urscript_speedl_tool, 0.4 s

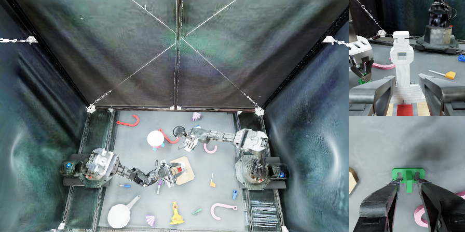R 133 1217 378, 3 100 -1, 50 0 87, 21. L 62 1133 222, 93 11 34, 34 1 -94, 32. Camera 1240, 1 90 44, 100 -1 0

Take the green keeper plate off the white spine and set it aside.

speedl(in_tool([0.001, 0.000, 0.000, 0.00, 0.00, 0.00]), a=5) # right
rq_move(162) # right
speedl(in_tool([-0.005, -0.003, -0.068, 0.01, -0.01, 0.00]), a=5) # left
rq_move(116) # left
